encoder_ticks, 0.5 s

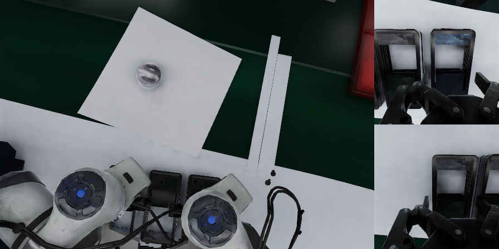R joints 26 8 10 -154 -4 161 32, 328 -54 42, 0 -1 -100, -12 99 -1, 88. L joints -22 0 -7 -163 -2 161 -36, 307 135 44, -4 0 -100, -12 99 1, 88. Camera 346 -15 898, 20 5 -98, 24 -97 0
2347,2135,2162,301,1999,3882,2416,88,1796,2050,1969,193,2030,3884,1641,88

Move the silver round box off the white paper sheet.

2344,2124,2166,305,2010,3867,2404,88,1795,2035,1968,194,2025,3869,1644,88
